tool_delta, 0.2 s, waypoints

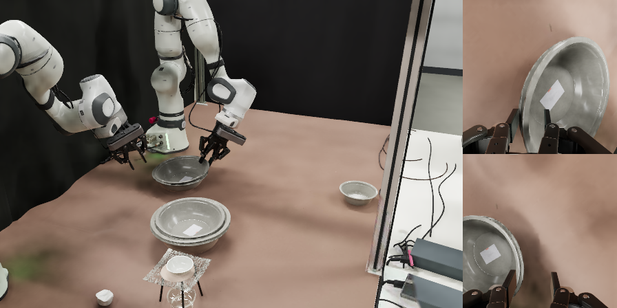R -335 707 1415, 30 94 18, -83 35 -44, 45. L -103 779 1567, -50 84 -22, -77 -55 -32, 35. Camera 860, 0 43 90, 100 0 0

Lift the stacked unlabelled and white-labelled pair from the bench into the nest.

R473488514500504506499 L499503472505499499509
